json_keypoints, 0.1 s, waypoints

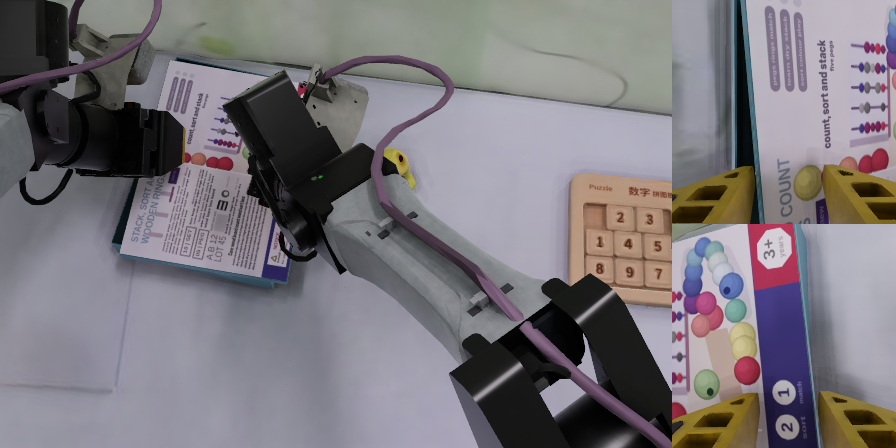R 396 76 51, 49 19 -85, -13 -95 -29, 30. L 402 219 60, 37 -36 -86, -8 -93 35, 35. Camera 56 -2 817, 35 4 -94, 11 -99 0
{"right": {"points": [336.5, 53.0, 152.4, 398.9, 99.9, 57.9, 392.6, 52.6, 43.4]}, "left": {"points": [358.6, 261.8, 163.1, 400.3, 193.2, 69.7, 404.7, 244.5, 50.2]}}

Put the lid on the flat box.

{"right": {"points": [337.5, 62.6, 153.5, 403.8, 118.2, 66.6, 399.5, 71.5, 48.1]}, "left": {"points": [365.2, 259.5, 152.6, 408.3, 185.9, 63.9, 415.2, 235.2, 42.9]}}
